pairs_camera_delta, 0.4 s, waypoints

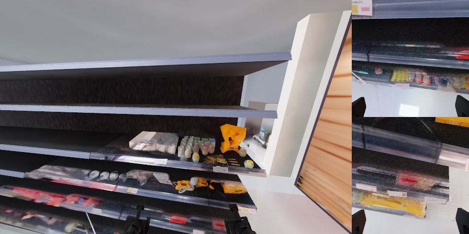R 358 652 616, 9 45 89, 99 -14 -3, 89. L -228 646 620, -10 45 89, 99 16 3, 90. Base. Camera 522, 0 -97 -23

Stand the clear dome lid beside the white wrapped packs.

R: rotation rx=+0.0 ry=+0.0 rz=+0.1 | L: position x=+0 y=+0 z=+0 grip=-1 | base forward=+6 left=+19 turn_left=+0.0
